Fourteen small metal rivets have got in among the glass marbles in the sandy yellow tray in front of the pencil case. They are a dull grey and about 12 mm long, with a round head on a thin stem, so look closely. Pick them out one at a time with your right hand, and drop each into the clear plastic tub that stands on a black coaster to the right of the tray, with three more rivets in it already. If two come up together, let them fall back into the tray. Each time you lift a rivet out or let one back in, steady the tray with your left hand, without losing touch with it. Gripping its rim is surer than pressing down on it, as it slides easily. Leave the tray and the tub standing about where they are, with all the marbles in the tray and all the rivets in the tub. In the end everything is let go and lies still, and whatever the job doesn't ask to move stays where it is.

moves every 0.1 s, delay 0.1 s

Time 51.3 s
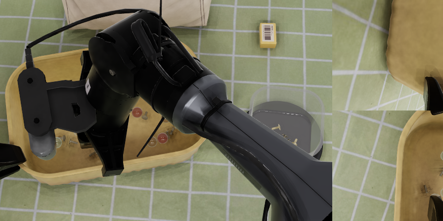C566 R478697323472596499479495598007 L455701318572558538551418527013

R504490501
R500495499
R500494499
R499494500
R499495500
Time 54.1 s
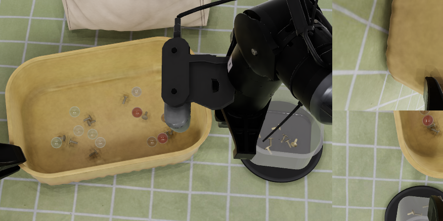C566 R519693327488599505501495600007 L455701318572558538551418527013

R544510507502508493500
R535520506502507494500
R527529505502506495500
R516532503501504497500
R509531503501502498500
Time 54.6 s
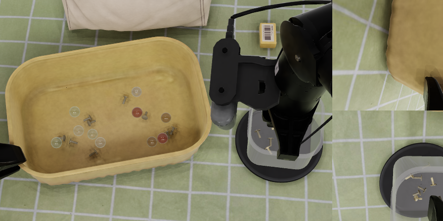C566 R533697328495600508511493599007 L455701318572558538551418527013

R505525502500501498514
R504520501500500498509
R504510500500500498511
R504504500500500498506
R495487501499504499500
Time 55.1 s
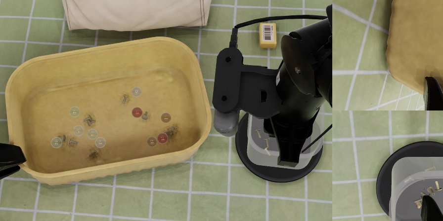C566 R534703329496600509511492599020 L455701318572558538551418527013

R487472502499507500500
R474475503498511501500
R464487503497514501500
R460498503497515501500
R460505503496516502500
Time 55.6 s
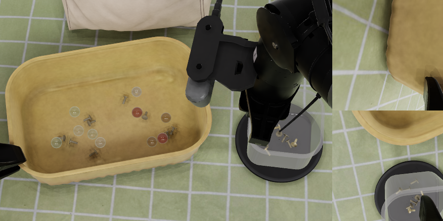C566 R525693332494599510524492597021 L455701318572558538551418527013

R460506504497517502500
R460506505497517502500
R459509505498517503500
R460512505498516504500
R463513504498515504500
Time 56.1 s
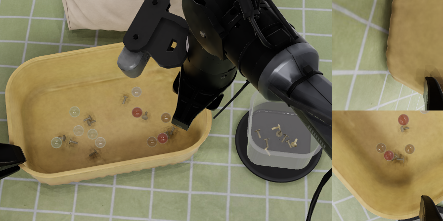C566 R510693335492599510543495590021 L455701318572558538551418527013

R474511502499511503500
R484516500498507500500
R490520501498504499500
R492523501497502498500
R493522500498501498500
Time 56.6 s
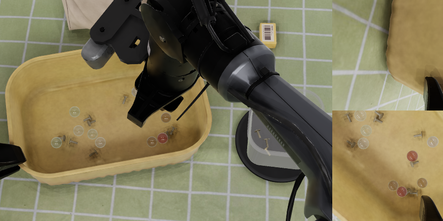C566 R499698337490599509555498583021 L455701318572558538551418527013

R494518500
R495515500498501498500
R494514501
R495514500
R496514499
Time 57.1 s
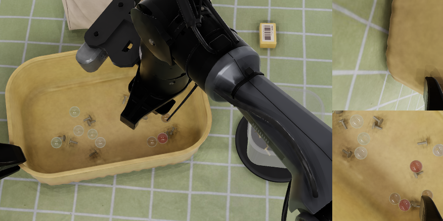C566 R497703338491599508556499583021 L455701318572558538551418527013

R497513499
R497510499
R498508500
R498506500
R498506500
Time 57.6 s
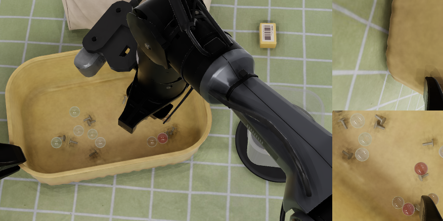C566 R496705337492599507556499583021 L455701318572558538551418527013

R498506500
R498506500
R499505500
R499503501
hold
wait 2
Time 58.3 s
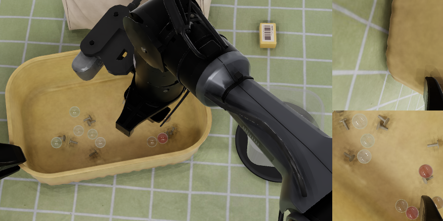C566 R496707337492600506557499582022 L455701318572558538551418527013

hold
hold
R497506499
R494511497
R495517498
R498522497
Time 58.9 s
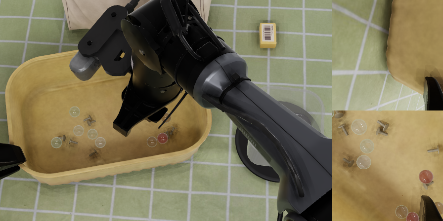C566 R494708337491599507557499582022 L455701318572558538551418527013

R501524497
R503524498
R503516498498500499495
R503509498498500499495
R503505498499500499491
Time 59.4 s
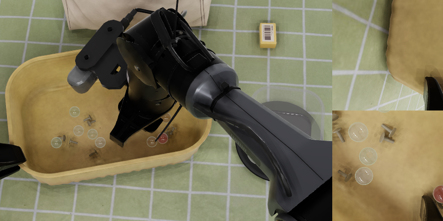C566 R493715337491599507556499583019 L455701318572558538551418527013

R503504498499500499492
R503504498499500499493
R503504498498500499495
R503503498499500499495
R503503498499500499495
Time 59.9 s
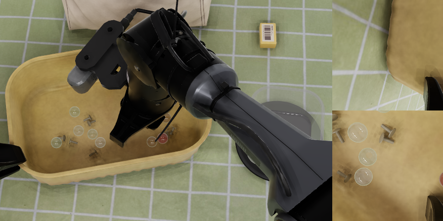C566 R493715337491599507556499583011 L455701318572558538551418527013

R503503498499501499495
R503498498499500499506
R503492498
R505471497500500500500
R506450498502500502500
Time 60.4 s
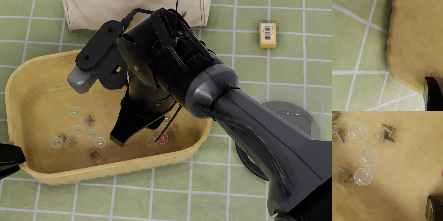C566 R494715337492599507556499583011 L455701318572558538551418527013

R518436497503501503500
R530430498505501504500
R525452498503500503500
R514475498
R504490498
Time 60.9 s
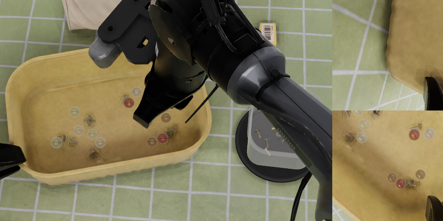C566 R502695336490599510558497582011 L455701318572558538551418527013

R500495497
R499494498
R499493498
R499493499
R499494500
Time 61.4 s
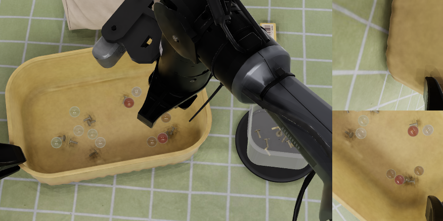C566 R502695335490599510557498582011 L455701318572558538551418527013

R499496500
R499497501
R499498501
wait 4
R514500499501497498500
R529501496501493497500
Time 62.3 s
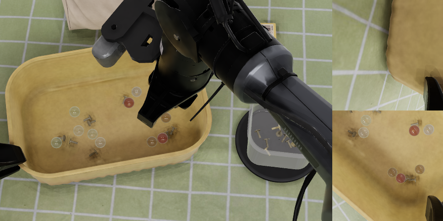C566 R502693335490599510557498582011 L455701318572558538551418527013

R533502496501493497500
R537504497501492496500
R540505496501491496500
R542505495501490496500
R544507496501489495500
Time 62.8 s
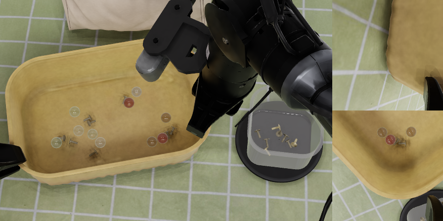C566 R514693332492599508549497587011 L455701318572558538551418527013

R544508496502489495500
R542509496502489495500
R534519497502490495500
R526529499501490496500
R515532500501493497500
